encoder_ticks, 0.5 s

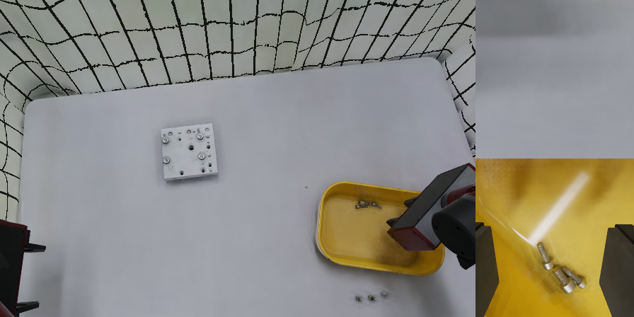R joints 148 -120 82 54 -11 -115 -14, 444 -238 79, 3 -1 -100, -64 77 -2, 44. L joints -123 -117 79 -106 39 130 -67, 378 433 132, 0 0 -100, 100 -2 0, 78. Camera 376 111 720, 30 -5 -95, -7 -100 3
3727,679,2976,2664,1927,740,1888,44,647,713,2948,846,2492,3532,1285,78

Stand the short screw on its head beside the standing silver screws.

3738,701,2950,2633,1987,750,1932,45,647,713,2948,846,2492,3532,1285,78
